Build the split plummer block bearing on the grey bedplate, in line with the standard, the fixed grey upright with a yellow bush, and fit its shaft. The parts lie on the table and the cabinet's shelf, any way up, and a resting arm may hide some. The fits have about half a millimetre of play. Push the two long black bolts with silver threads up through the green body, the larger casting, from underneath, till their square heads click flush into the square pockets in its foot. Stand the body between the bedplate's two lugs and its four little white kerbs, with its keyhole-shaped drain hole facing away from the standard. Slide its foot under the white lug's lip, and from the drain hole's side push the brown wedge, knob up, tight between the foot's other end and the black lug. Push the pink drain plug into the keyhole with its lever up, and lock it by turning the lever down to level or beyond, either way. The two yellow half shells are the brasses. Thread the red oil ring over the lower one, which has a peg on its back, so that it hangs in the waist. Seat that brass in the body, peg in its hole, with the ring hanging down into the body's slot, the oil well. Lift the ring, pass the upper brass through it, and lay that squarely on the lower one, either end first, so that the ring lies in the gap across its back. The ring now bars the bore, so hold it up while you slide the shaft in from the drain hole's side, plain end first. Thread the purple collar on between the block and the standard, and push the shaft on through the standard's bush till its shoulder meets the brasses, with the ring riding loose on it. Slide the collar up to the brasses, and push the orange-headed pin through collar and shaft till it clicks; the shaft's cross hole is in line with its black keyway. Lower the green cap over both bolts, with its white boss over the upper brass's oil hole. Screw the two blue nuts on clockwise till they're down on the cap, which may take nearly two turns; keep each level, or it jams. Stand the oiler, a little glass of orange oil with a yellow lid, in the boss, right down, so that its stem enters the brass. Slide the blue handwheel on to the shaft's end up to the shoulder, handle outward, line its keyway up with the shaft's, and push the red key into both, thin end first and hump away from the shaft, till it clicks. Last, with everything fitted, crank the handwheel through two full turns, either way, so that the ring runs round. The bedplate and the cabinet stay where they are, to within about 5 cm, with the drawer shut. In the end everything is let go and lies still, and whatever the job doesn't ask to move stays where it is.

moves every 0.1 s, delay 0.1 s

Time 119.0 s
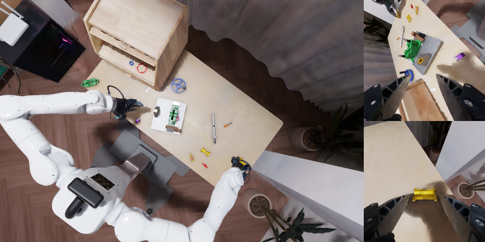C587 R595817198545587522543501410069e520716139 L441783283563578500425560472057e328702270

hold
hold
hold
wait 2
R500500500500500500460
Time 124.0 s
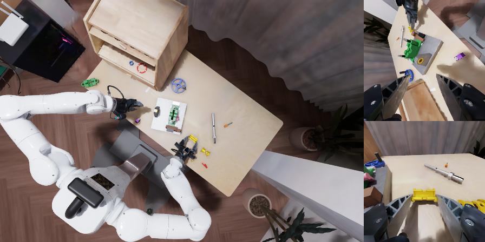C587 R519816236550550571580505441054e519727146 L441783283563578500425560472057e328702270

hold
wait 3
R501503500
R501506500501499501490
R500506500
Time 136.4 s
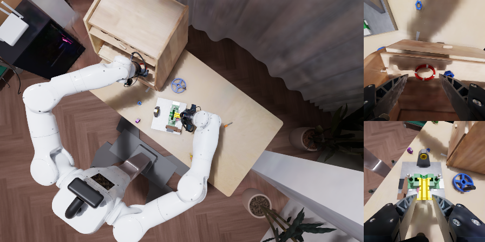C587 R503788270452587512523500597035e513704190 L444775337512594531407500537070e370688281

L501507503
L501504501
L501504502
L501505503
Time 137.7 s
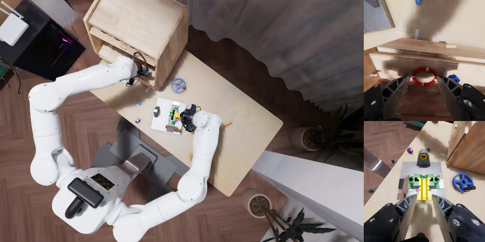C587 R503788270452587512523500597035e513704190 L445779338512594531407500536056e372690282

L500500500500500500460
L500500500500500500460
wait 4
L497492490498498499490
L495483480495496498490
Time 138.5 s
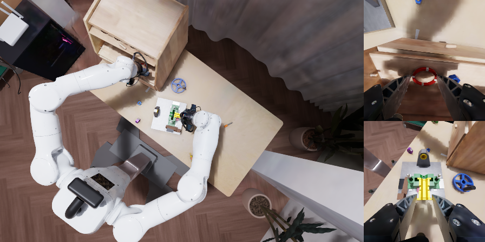C587 R503788270452587512523500597035e513704190 L444777335512595529406501534056e370689282

L496485471493494495490
L497493466491492494490
L496498467491493495490
L497496468492493495490
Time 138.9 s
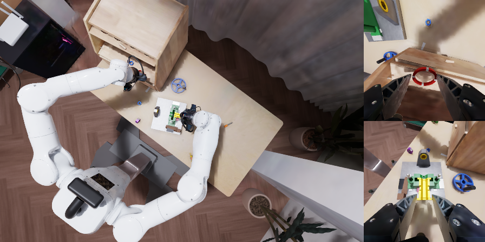C587 R503788270452587512523500597035e513704190 L442775324516597520403511524056e363687281

L497496465491492495490
L498496469492494495490
L499497469491493494490
L499497466488490493490
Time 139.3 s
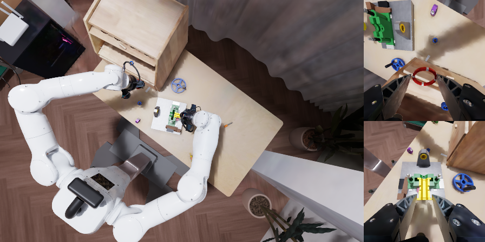C587 R503788270452587512523500597035e513704190 L441774309522597507403522507056e356688280

L500498476492494496490
L503498479492494496490
L506499473488490493490
L508501474487489492490
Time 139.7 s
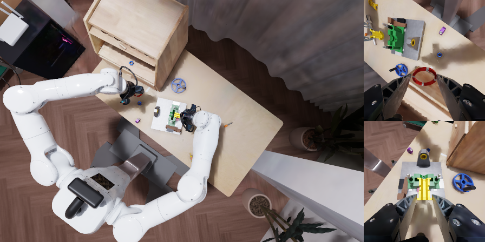C587 R503788270452587512523500597035e513704190 L442774299530595496405529491056e351690279

L510503476487489493490
L513503481487489493490
L515504484487489493490
L517505487487488493490
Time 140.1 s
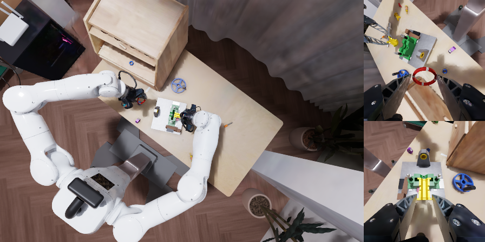C587 R503788270452587512523500597035e513704190 L448776290541590483412535469056e350693280

L517505489487488493490
L517505490488489493490
L518505491488489492490
L518506491487488492490
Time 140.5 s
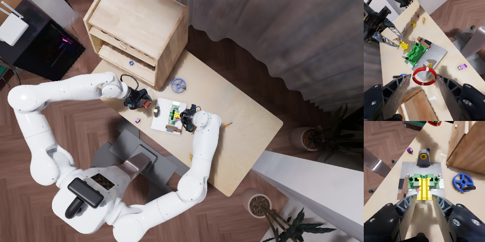C587 R503788270452587512523500597035e513704190 L456778285554580475422536448056e350698281

L518506493487488493490
L519506493487488493490
L521506493487489493490
L520506492487489493490
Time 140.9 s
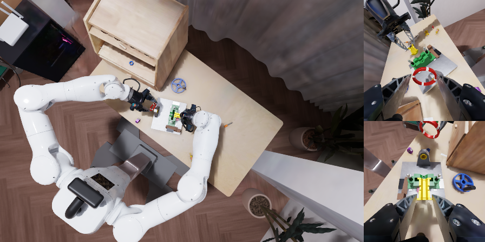C587 R503788270452587512523500597035e513704190 L464781282567569471437531429056e351704281

L521505492487489493490
L520506492487489493490
L521506492487489493490
L520506492487489493490
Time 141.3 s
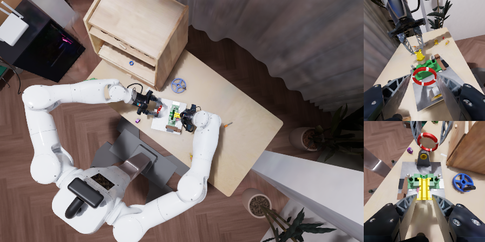C587 R503788270452587512523500597035e513704190 L473783279578555471453521414056e354711282

L520506492487489493490
L519506493488490493490
L516504493490492494490
L513502495492493496490
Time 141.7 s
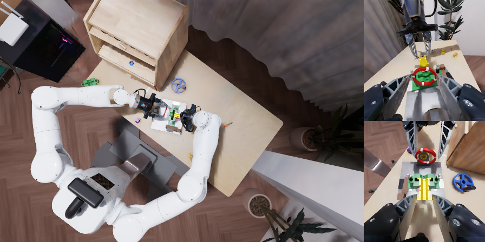C587 R503788270452587512523500597035e513704190 L479786276586544474466511406056e356716282

L507501498496496498490
L506500498497497497490
L508500498496496497490
L508501496495497498490
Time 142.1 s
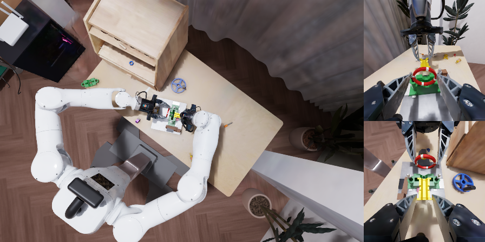C587 R503788270452587512523499597035e513704190 L483787275589539477473505404056e358720282

L508500498496497497490
L507501499496496497490
L507501497495496498490
L505500498497498498490
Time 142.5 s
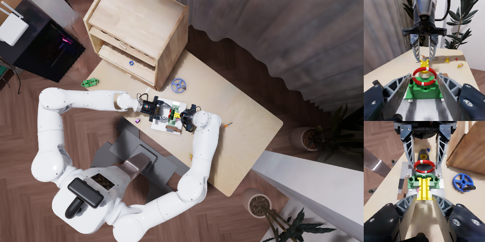C587 R503788270452587512523499597035e513704190 L485787274591535479478500403056e359722282

L502499500
hold
L501498500
L501498500
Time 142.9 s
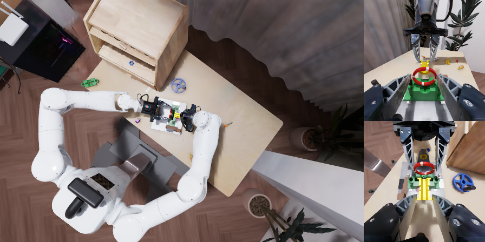C587 R503788270452587512523499597035e513704190 L485787274592534479478500402056e360723282

L501498500
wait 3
R499500500 L503501499
R498500501 L506503498
R497500501 L507504499
R496500501 L507504500
R491500502 L504502500
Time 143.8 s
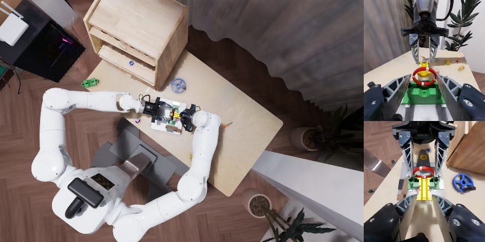C587 R502788271452587512523499597035e513704190 L488788273592534479478500403056e361723282

R486500503
R484500503
R486500503
R490499502
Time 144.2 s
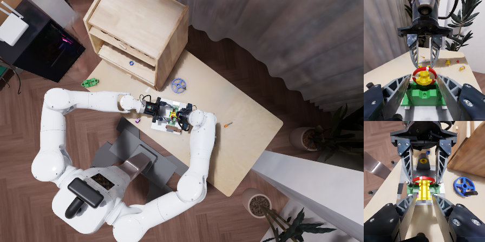C587 R497789272452587511523500597035e512703191 L488789273592534479478500403056e362724282

R493497502
R494495502
R494494502
R496493501
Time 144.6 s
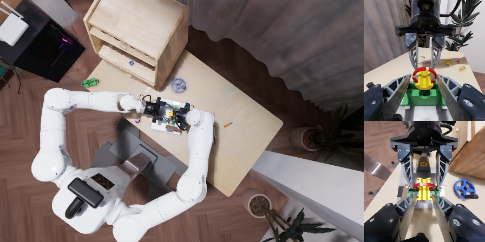C587 R494787272452587511523500597035e512702191 L488789273592534479478500402056e362724282

R499492501
R500493500
R501497500
hold
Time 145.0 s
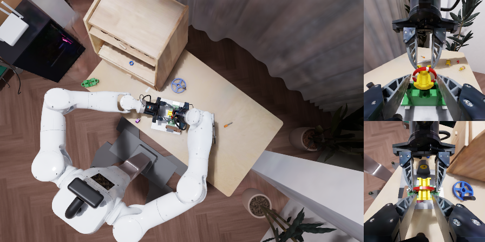C587 R494785273452587512522499597035e512701191 L488789273592534479478500402056e362724282

hold
hold
L500500501500500500514
L500500500500500500509
L500500500500500500506
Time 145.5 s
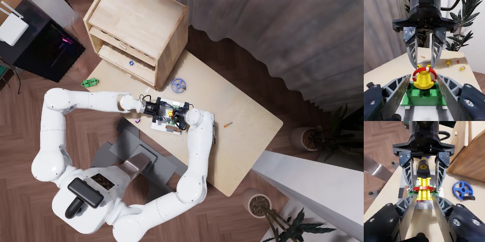C587 R494785273452587512522499597035e512701191 L488789273592534479478500402065e362724282

hold
hold
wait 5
L491497502
L482493504
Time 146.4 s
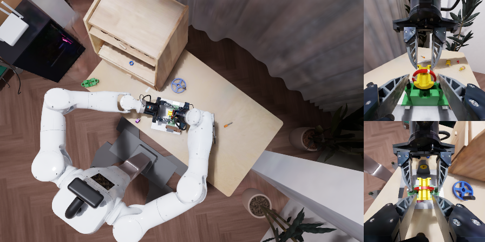C587 R494785272452587512523499597035e512701191 L487788273592534479478499402065e360723282

R500505500 L478491506
R500510500 L478492504
R500511500 L480493503
R499510500 L483494502
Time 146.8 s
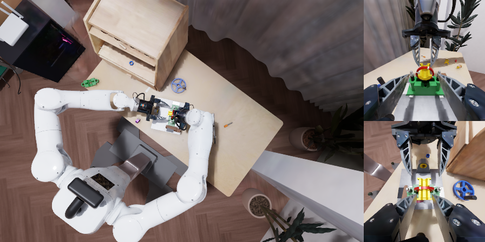C587 R494788272451586512523499597035e512703191 L478784276592534479478500402065e352720281

R499509500 L486495502
R500506500 L492497501
R500507500 L497499500
R500508500
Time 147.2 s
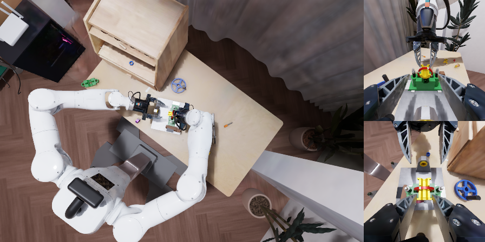C587 R494791272451586512523499597035e512704191 L475783277592534479478499402065e349719280

R499509499
R500508500
R500509500
R500509500
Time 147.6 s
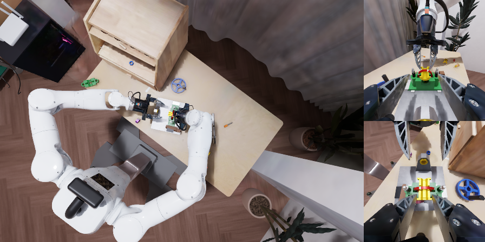C587 R494794272451586512523499597035e512705192 L475783277592534479478500402065e349719280

R499507500
R499503500
hold
hold
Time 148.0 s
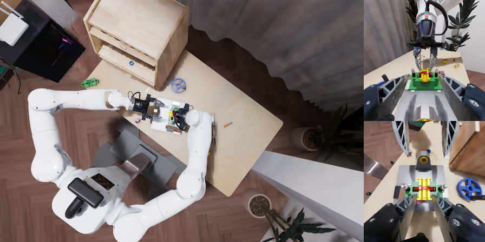C587 R494795272451587512523499597035e512706192 L475783277592534479478500402065e349719280

hold
R500503500
R500505501501499500490
R500507500
R500507500
R500504500
